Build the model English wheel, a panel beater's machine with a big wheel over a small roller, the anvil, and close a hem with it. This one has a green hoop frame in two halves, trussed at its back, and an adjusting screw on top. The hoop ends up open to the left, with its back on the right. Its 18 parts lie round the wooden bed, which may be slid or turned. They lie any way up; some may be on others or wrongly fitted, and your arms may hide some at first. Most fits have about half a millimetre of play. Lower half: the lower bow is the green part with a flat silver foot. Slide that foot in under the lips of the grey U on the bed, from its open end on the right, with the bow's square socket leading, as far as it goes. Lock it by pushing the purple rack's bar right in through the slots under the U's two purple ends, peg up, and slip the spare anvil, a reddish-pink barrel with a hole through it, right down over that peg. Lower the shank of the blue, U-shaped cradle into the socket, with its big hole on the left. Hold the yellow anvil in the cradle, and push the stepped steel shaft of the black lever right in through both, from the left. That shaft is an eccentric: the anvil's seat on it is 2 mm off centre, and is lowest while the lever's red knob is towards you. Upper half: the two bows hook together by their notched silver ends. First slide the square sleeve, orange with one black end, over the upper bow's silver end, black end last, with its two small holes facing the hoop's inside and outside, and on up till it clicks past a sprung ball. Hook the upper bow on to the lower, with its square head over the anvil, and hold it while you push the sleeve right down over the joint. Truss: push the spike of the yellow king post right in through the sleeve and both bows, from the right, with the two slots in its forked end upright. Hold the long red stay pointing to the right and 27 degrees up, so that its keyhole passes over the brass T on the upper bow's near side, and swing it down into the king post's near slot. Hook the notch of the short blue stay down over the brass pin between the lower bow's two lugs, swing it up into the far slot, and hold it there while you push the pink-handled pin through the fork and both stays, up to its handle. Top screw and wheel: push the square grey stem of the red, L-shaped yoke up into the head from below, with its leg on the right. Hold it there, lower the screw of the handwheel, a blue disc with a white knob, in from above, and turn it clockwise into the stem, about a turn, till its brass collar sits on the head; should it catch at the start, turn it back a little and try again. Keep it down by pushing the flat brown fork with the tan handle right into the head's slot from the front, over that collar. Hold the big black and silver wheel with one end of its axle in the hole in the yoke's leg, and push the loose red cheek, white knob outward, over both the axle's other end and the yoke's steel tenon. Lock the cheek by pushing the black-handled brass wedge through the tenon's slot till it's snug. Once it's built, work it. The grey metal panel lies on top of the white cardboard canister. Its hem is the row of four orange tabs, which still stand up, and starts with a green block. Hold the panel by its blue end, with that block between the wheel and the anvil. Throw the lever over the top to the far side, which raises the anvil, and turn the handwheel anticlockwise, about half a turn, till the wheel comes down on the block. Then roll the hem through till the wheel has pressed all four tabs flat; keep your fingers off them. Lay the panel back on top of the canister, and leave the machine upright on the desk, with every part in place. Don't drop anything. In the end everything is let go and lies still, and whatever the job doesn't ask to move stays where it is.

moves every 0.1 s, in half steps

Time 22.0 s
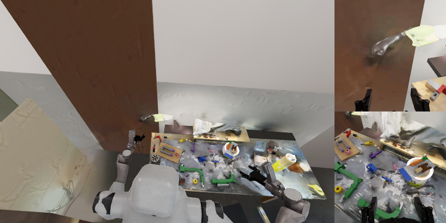C549 R630733336462557573589500546070e603705225 L448772426524529592597500475071e423762285

L514500503499502498500e500500504
L551498509498510496500e502500519
L602496515497520493500e504498540
L650492515494530492500e504494559
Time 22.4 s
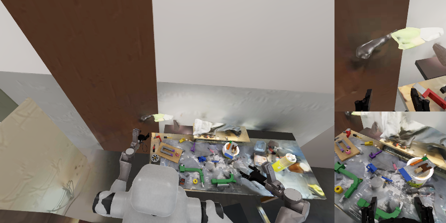C549 R630733336462557573589500546070e603705225 L463772428535530589594495465071e423762290

L682490509492538492500e504490576
L701490497492544497500e506482586
L704498483490546502500e507476593
L693508468489548509500e507466597
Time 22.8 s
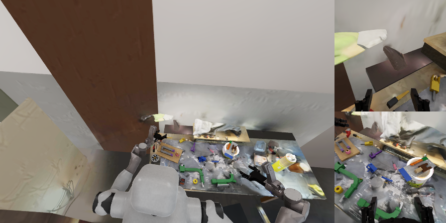C549 R630733336462557573589500546070e603705225 L503771425560535572579489439071e424758307

L669520458489546515500e505458598
L638532456490540522500e504452592
L600544460492534527500e506448585
L565550468493528529500e504448575
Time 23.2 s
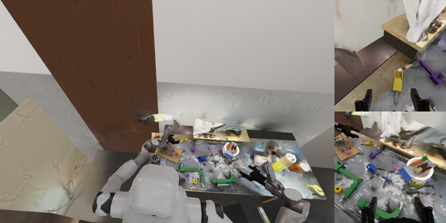C549 R630733336462557573589500546070e603705225 L529778416571550550560493421071e426749324

L533552481495522528500e501448565
L510544493497516528500e500454552
L497534499499510522500e500464537
L496518502499506513500e500478522
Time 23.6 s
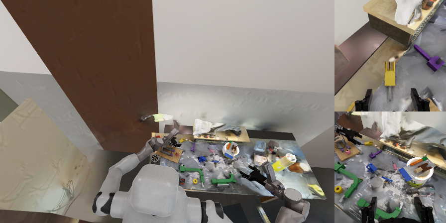C549 R630733336462557573589500546070e603705225 L532786414567562541552499415071e426741334

L494510502501502506500e499490509
L496504502
hold
hold
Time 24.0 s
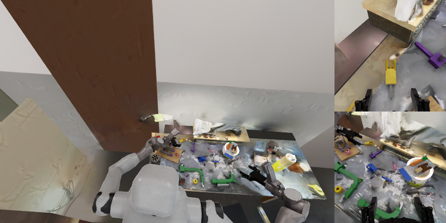C549 R630733336462557573589500546070e603705225 L532787414566563540552500415071e426740335

hold
L500500500500500500468
L500500500500500500468
L501498502500500500479
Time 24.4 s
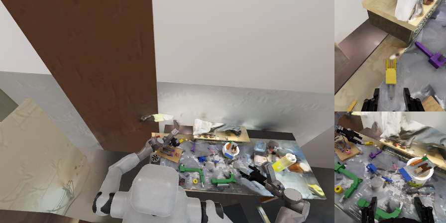C549 R630733336462557573589500546070e603705225 L532787414566563540552500415042e426740335

L501498502500500500495
hold
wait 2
L509508505
L519516509
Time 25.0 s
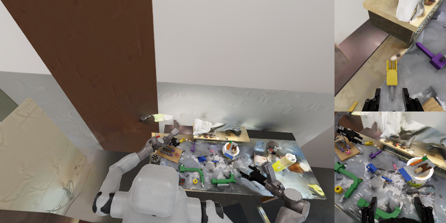C549 R630733336462557573589500546070e603705225 L532788415566563541552500415039e427740335

L524520511
L523520512
L523520512
L523522512
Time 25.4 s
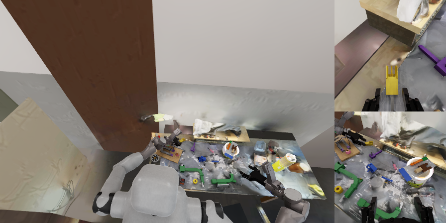C549 R630733336462557573589500546070e603705225 L537792418566563541552500415039e433739336

L514514507500500500491
L503506503500500500491
L501502502500500500487
L503500501500500500491
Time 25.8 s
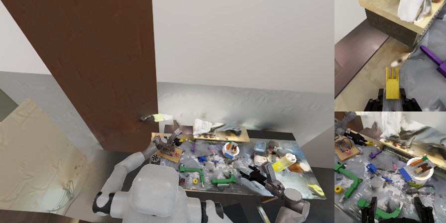C549 R630733336462557573589500546070e603705225 L538793418566563541552500415027e435739337

L502500499500500500481
L502500499500500500485
L502500499500500500487
L502500499500500500487
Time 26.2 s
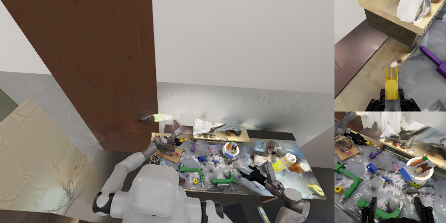C549 R630733336462557573589500546070e603705225 L538793418566563541552500415023e435739337

L500500500500500500487
L500496500
L500492500
L500474500e489488511
L499458503e484484513
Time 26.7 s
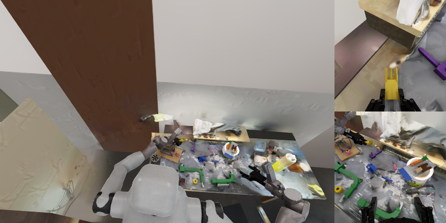C549 R630733336462557573589500546070e603705225 L538791418566563540553499415023e434738337

L500452504
L501454502
L501450502
L499450503
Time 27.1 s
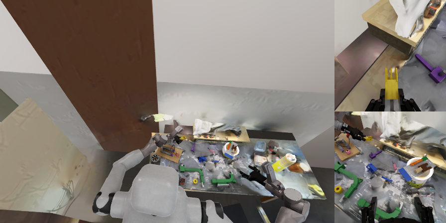C549 R630733336462557573589500546070e603705225 L538782418566564540552500415023e433736339

L501450502
L499450503
L501468502
L500486504
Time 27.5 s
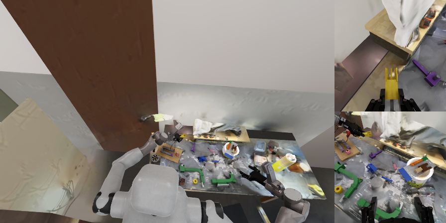C549 R630733336462557573589500546070e603705225 L539775418566563540552500415023e431734340

hold
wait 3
L493498494502504499490e488500498
L483496475506514499490e463502494
L468498444511528500490e431504486
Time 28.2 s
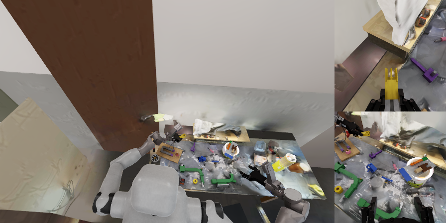C549 R630733336462557573589500546070e603705225 L536773415569561538546503411023e426734339

L454506407512540502490e406502477
L439516376509546507490e391498468
L435522352506548508490e391492459
L434524345504546509490e401486457
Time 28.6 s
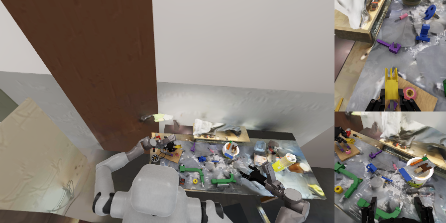C549 R630733336462557573589500546070e603705225 L524776390576563518515510402022e407733334

L442524364501540508490e421484462
L463516409499526507490e452490475
L485508461499510503490e482496488
L498502486
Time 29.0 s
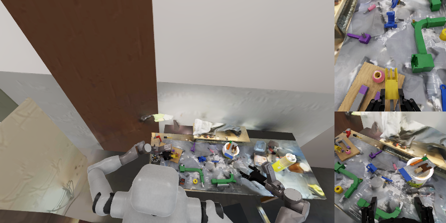C549 R630733336462557573589500546070e603705225 L518778376575565506499510401022e397731329

L499504494
L502502495
L502502495
L502502495
L502502495
L502502495
L500502496
hold
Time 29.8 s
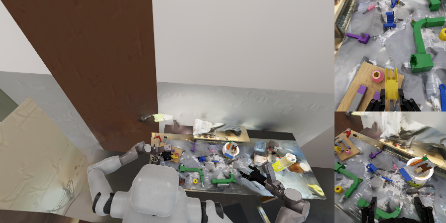C549 R630733336462557573589500546070e603705225 L518778375576565506499510401022e396731328

hold
L493524468495504498490e488504488
L476566408483510496490e470508465
L469578391480512498490e465508458
L480546437487506499490e481504476
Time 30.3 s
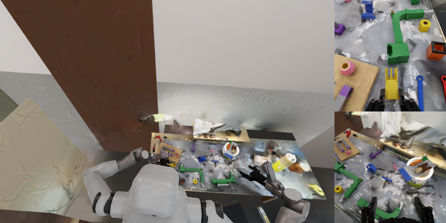C549 R630733336462557573589500546070e603705225 L514789361577564496494501400022e392732324

L495510483
hold
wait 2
L498506501503500501490
L498512501504500505490
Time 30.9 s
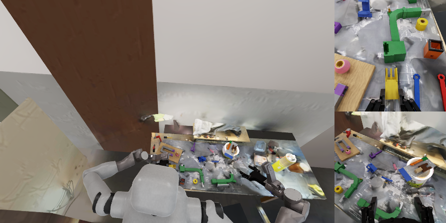C549 R630733336462557573589500546070e603705225 L514790360577564496493501400022e392732323

L497512499
L501510497
L502512499
L500510500
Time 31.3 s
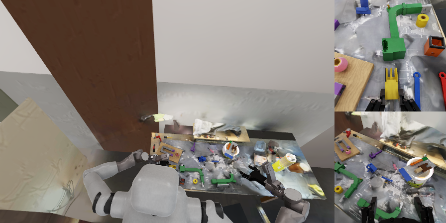C549 R630733336462557573589500546070e603705225 L513792359576565496493502400022e392733323

L499508503
L501508502
L501508502
L500508500
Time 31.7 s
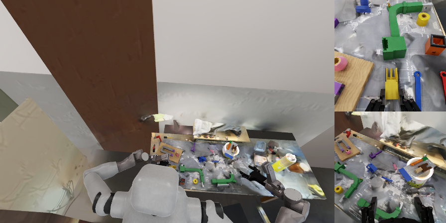C549 R630733336462557573589500546070e603705225 L513793359576565496493502400022e392733323

L500506500
L500506500
L501504502
hold
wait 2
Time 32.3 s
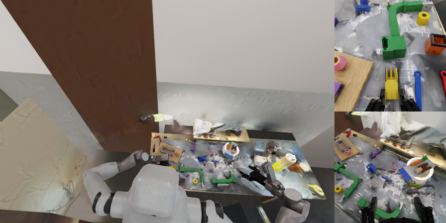C549 R630733336462557573589500546070e603705225 L514793359576565496493502400023e392733323

L498502501500500500514
L498500501
L498500501500500500514
L496500502500500500506
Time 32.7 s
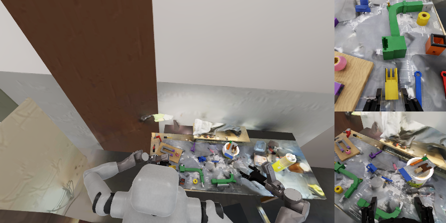C549 R630733336462557573589500546070e603705225 L514793359576565496493502400037e392733323

L496498500
hold
L491492499
L485486500
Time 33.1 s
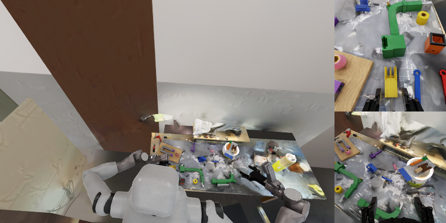C549 R630733336462557573589500546070e603705225 L512793359576565496493501400038e391733322

L479480502
L476476504
L476476504
L476476506
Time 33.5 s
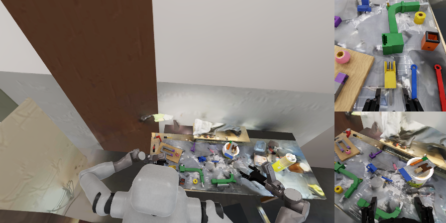C549 R630733336462557573589500546070e603705225 L508789359576565496493501400038e388730321

L486484504
L495492504
L500494500
L500496500
L499496503
L499496503
L499496503
L499496503
L499496503
L499496503
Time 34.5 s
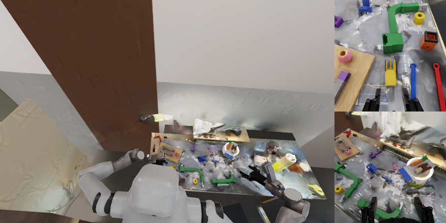C549 R630733336462557573589500546070e603705225 L507788360576565496493502400038e387729320

hold
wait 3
L510490518501490497500
L517482534499478494500
L527482538500470489500
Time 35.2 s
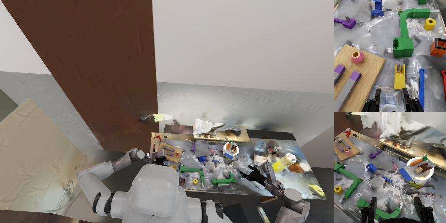C549 R630733336462557573589500546070e603705225 L508785365578562505505502400038e388731320

L532486541502466488500
L535492535500464489500
L535494535499464487500
L522500515499482492500
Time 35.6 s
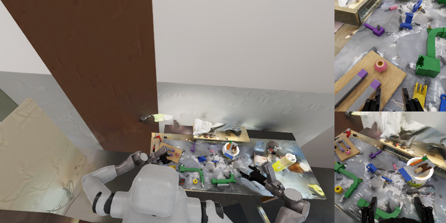C549 R630733336462557573589500546070e603705225 L514783374579556525529502404038e392738317

L520504511499484494500
L521506524501478493500
L525508518499480492505
L515506511498486494505
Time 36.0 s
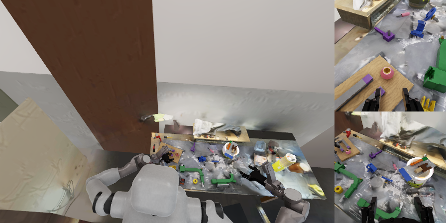C549 R630733336462557573589500546070e603705225 L518783378577553535541501409041e396742315

L512506508498490496500
L513508510499490498500
L512510508499492498500
L511510506499492498500
